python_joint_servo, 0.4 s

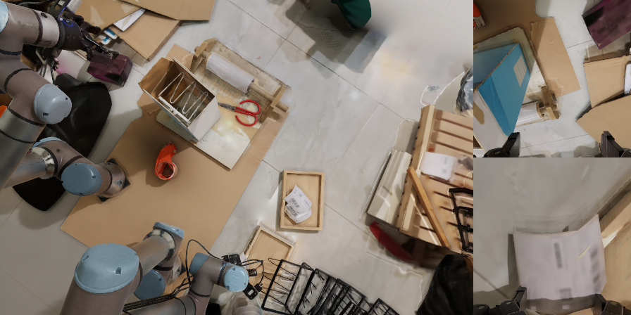R joints 37 -93 152 -157 -104 60, 245 -428 27, -11 -26 -96, 92 -39 0, 70. L joints 109 -114 107 -111 -99 17, 372 450 427, 49 1 -87, -3 100 0, 88. Camera 453 -96 1204, 5 7 -100, 82 -57 0
right.servo_j([0.652, -1.627, 2.655, -2.738, -1.807, 1.044])
right.gripper.move(0.070)
left.servo_j([1.908, -1.988, 1.871, -1.936, -1.721, 0.288])
left.gripper.move(0.088)

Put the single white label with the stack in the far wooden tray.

right.servo_j([0.669, -1.722, 2.608, -2.589, -1.808, 1.069])
right.gripper.move(0.030)
